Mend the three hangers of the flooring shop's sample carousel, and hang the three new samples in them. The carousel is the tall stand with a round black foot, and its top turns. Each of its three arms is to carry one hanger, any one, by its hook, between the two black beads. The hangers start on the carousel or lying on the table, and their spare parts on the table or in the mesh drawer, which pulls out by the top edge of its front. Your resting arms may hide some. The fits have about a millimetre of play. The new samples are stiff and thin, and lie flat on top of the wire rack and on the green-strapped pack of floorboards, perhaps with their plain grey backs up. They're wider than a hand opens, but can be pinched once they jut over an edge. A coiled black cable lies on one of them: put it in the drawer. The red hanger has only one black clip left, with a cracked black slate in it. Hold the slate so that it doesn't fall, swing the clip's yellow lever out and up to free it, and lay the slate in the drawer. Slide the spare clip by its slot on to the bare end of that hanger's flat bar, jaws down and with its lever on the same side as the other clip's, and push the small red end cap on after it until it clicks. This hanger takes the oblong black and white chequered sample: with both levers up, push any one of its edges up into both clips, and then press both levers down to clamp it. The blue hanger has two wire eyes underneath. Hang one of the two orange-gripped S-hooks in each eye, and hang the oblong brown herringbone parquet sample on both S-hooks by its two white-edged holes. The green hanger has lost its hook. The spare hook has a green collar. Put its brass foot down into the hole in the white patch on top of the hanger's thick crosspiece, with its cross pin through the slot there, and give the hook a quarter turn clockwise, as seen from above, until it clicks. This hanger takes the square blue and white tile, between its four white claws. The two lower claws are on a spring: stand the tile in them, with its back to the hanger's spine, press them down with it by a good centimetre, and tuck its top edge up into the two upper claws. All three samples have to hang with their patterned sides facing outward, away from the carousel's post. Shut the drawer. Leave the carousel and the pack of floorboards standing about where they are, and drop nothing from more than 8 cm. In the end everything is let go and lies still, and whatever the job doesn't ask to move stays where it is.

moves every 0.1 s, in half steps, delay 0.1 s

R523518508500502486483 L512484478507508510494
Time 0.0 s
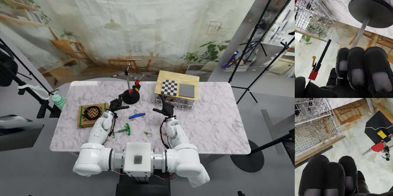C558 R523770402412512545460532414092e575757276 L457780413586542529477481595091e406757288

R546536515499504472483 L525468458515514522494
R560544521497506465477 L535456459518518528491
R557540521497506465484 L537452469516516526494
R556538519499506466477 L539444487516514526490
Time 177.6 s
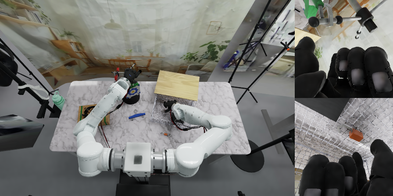C558 R541801407445583491491484402029e602705329 L479725436513590541522457588048e406733337

L488514519504496525500
L490532507502498513500
L483532492
L473520485
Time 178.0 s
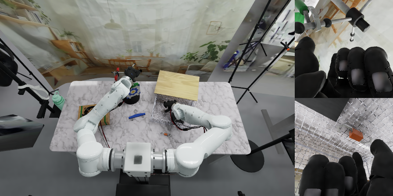C558 R541801407445583491491484402029e602705329 L476729438501590543525458587048e405731338

L465506481
L463504481
L451504482
L441502481
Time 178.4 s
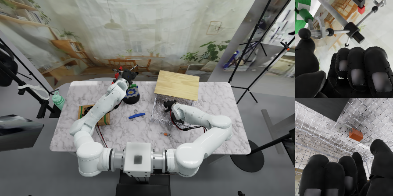C558 R541801407445583491491484402029e602705329 L469729434502590543525458587048e399731333

L429502488
L425502495
L423504510
L424504517
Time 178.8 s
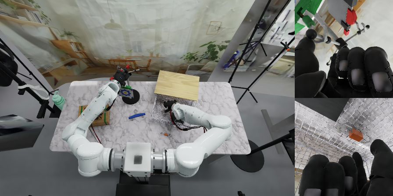C558 R541801407445583491491484402029e602705329 L455729433502590543526458587048e391730327

L425504528
L428504534
L434504545
L438500552
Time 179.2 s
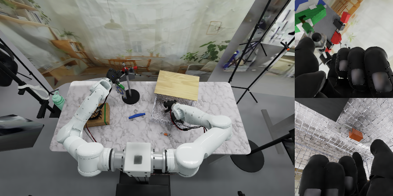C558 R541801407445583491491484402028e602705329 L442730439502590543526458587048e388727326

L450498560
L460498564
L479498540
L486498536
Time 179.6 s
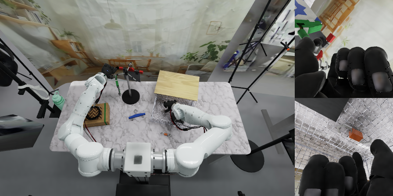C558 R541801407445583491491484402028e602705329 L434730450501590543525458587048e390725330

L491500541
L490500543
L494498536
L497498530
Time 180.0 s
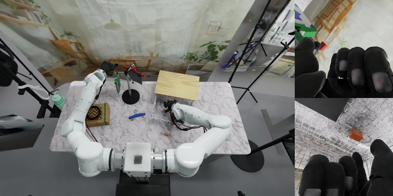C558 R541801407445583491491484402028e602705329 L432730457501590543525458587048e393724334

L499498524
L501498520
L502500513
L502500513
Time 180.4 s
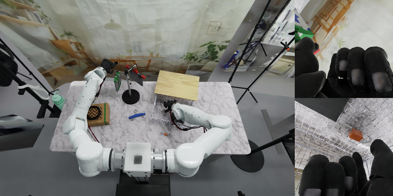C558 R541801407445583491491484402028e602705329 L432730461501590543525458587048e395722337

L503500514
L503500517
L503500514
L502500507
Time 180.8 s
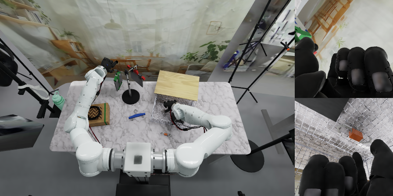C558 R541801407445583491491484402028e602705329 L432730463501590543525458587048e397722338

hold
hold
hold
L502498510
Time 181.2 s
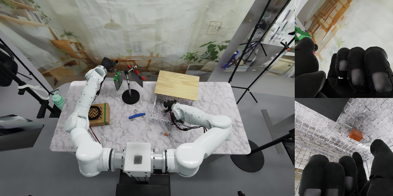C558 R541801407445583491491484402028e602705329 L432730464501590543525458587048e398721339

L505498518
L503488511
L500480500
L498478496
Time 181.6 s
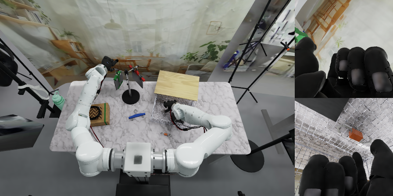C558 R541801407445583491491484402028e602705329 L433728465501590543525458587048e399720341

L498480496
L498484496
L498484496
L497484497
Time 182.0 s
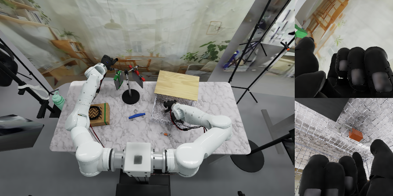C558 R541801407445583491491484402028e602705329 L433725465501590543525458587048e398719341

L497486497
L499490499
L499496499
hold
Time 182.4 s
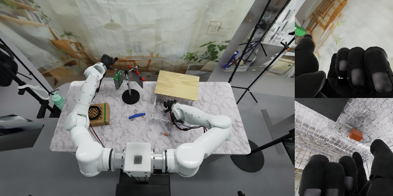C558 R541801407445583491491484402028e602706329 L433723464501590543525458587048e398719341

hold
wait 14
R502518504500500500494 L480514484497502503500
R503536508500500500494 L459528465496502504500
R503546511 L446536458495500506500
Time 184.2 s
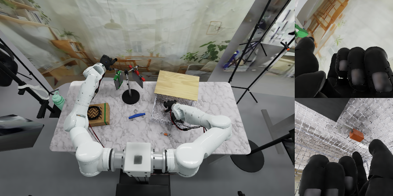C558 R541804408445583491491484402022e601707329 L429726461500591542526460588049e395719338

R502532507 L465526470
R500524503 L469528471497502506496
R499522501 L465536464496504507500
R499524499 L455546458495502509500
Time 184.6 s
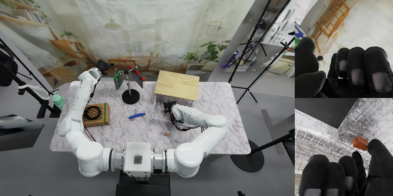C558 R542809409445583491491484402022e599710331 L421732454497592539529463588047e389721331

R500516500 L471532473497500506500
R500510500499500499491 L476536472496502507500
R500508500499500499491 L475544465495504509500
R499508499 L465554459493502510500
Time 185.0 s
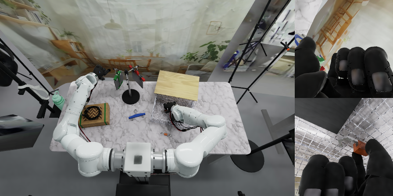C558 R542811409445583491491483402013e598711332 L415739448493593536532468589047e384722325

R499506499 L478538471496500507500
R499506499500500500487 L481540471495500509500
R500504500500500500487 L478548465493502510500
R501504499499500499490 L473560458492502509500
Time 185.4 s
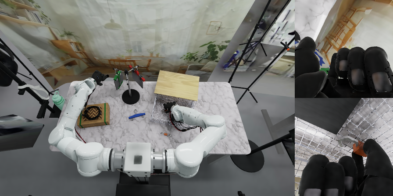C558 R542812409445583491491484402012e597711332 L411748441487594533535473590047e380722319

R501504499499500499490 L482542472495502506500
R501504499500500500490 L483542471493502507495
R500504497 L480550465495502509495
R500504497 L476562458493502510500
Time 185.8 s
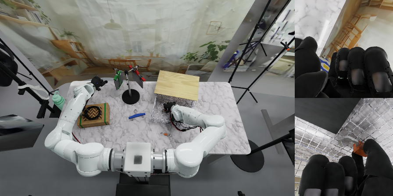C558 R542812409445583491491484402012e597711332 L407757435483594529537479590042e377721314

R500504497 L485544469493502507500
R500504497 L485542469493502507500
R500504497 L482548464495502509500
R500504497 L476562456490502510500
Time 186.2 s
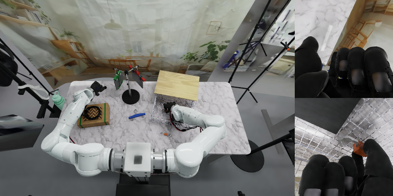C558 R542812409445583491491484402012e597711332 L403766428478594525539485591042e375720309

R500504497 L485544469493502507500
R500504497 L485540469495502506500
R500504497 L480546462495504509500
R500504497 L476556456493504510500
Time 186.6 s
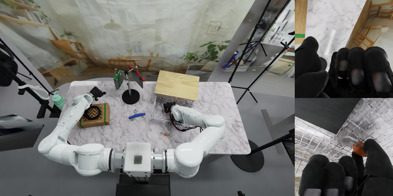C558 R542812409445583491491484402012e597711332 L399775421474594522542491590042e373719305

R500504497 L485542467495502506500
R500504497 L488534472495500506500
R501504496 L488530478497500506500
R500502497 L488528478496502504500
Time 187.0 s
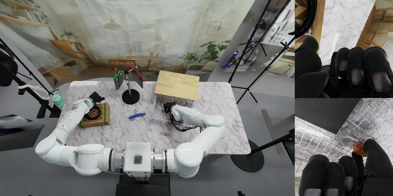C558 R542812409445583491491484402012e597711332 L396782415470593519543496590042e371717302

R500504497 L491524480496502504500
R500504497 L492518485
R500502497 L495516487
R500502497 L494514489497502503500
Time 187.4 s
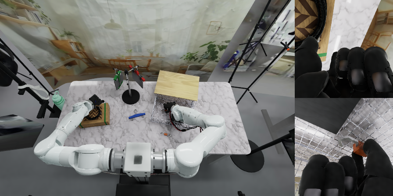C558 R542812409445583491491484402012e597711332 L395786412468593517543498590042e371716300

R500502497 L494514489
R500502497 L494512492
R500502497 L494512492499500501500
R500502497 L496510493
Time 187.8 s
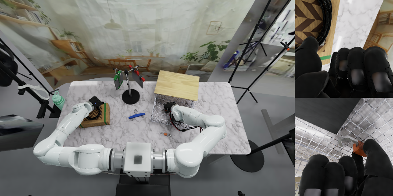C558 R542812409445583491491484402012e597711332 L394788410467593516544500590042e370716300

R500502497 L497504497
R501502499
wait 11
R500474497 L502522504501500501495
R500446494 L503544508501500501495
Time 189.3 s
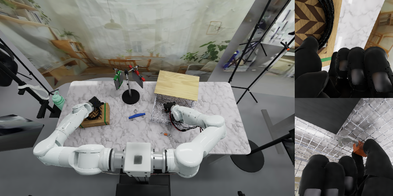C558 R542812408446583490491482402012e599710331 L393790410466592517544500590039e371717300

R491424492506498503490 L509546503
R481418488509498505490 L506534500
R478426480507498507490 L503524500
R477428478507498507490 L504516498499500499465
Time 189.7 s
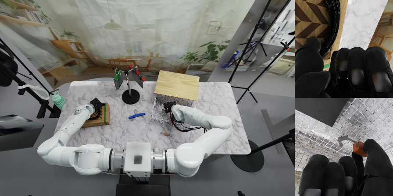C558 R539799403444582490493483402012e604705327 L394797411466592517544500590036e373721301

R475428477509496505490 L504508498499500499465
R472426474509496505490 L501504499
R468430473509496505490
R465432470509496505490e520492467 L504502498
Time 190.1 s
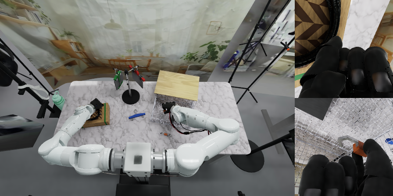C558 R535788396442581491495486401012e608701321 L393798411466593517544500590000e373721301

R462434470509496505490e517494470 L504502498
R454444468507496507490
R448454465507494504490
R445458465507492504490
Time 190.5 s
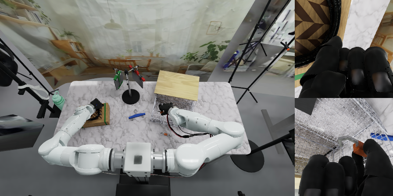C558 R526779387441580492498489401012e610700317 L394798411466593517544500590000e373721301

R441472467506492503490 L500484500
R438486467504494501490 L500468500
R434494465504492501490 L497456503
R434506468504492501490 L497456503
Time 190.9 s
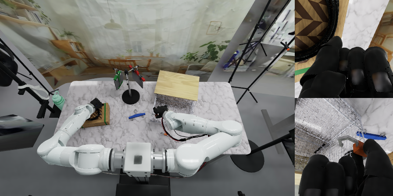C558 R515777380441580491503491400012e608701321 L394794410467593516544500590000e372719301

R435518472503492500490 L497454503
R437524471501492499490 L497456503
R441532481501494499490e463542534 L497472503
R446540488501494499490e460548531 L497488503
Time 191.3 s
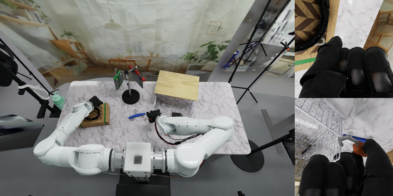C558 R503783373443581488508491401012e601707329 L394786410467593516544500590000e370716300

R449544490501496499490 L497496500
R452546496501496499490 L497496500
R453552500500496497490
R456556503
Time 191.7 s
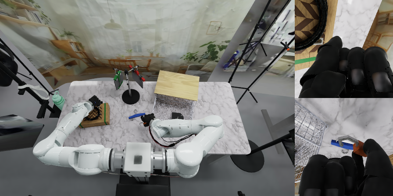C558 R493794370445582485511489401012e593716334 L394786410467593516544500590000e370716300

R459556506501498499490
R465560508500498497490
R469556512e462546500
R479532511e477534495
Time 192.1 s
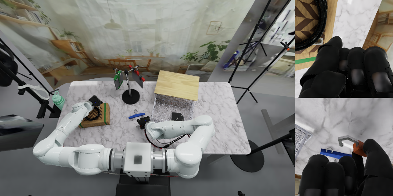C558 R486806370447583483512488401012e585724337 L394786410467593516544500590000e370716300

R485526510499502501490
R485526513
R488526513
R489520512500500500490
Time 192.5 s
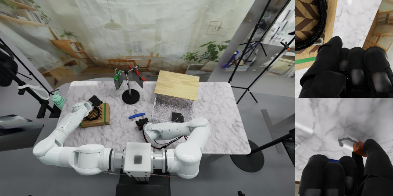C558 R484813370447583482512486402012e581729336 L394786410467593516544500590000e370716300

R491514513
R493508513
R496508513e498514490
R496506513e500514489
